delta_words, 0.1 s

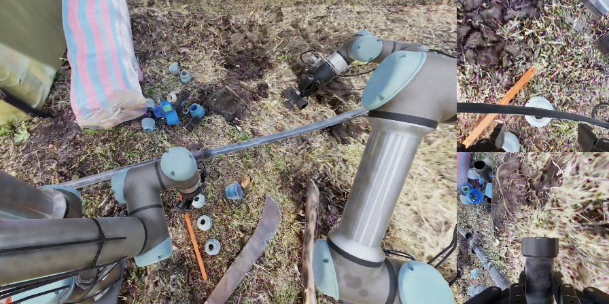R 284 782 610, -67 64 -36, 57 76 31, 34. L -118 790 195, 0 100 0, 45 0 89, 88. Camera 872, 0 91 42, 100 0 0

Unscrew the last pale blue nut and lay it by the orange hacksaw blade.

R down 14 near 1 tipaway 0 close 34
